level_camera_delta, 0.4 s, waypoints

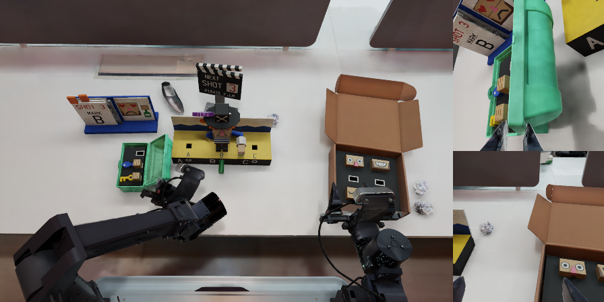R 296 680 256, -3 21 98, 100 2 3, 71. L -161 770 301, -48 43 77, 68 73 2, 10. Camera 876, 1 89 46, 100 -1 0

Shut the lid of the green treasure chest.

R500499500500499500501 L466473502499506413496
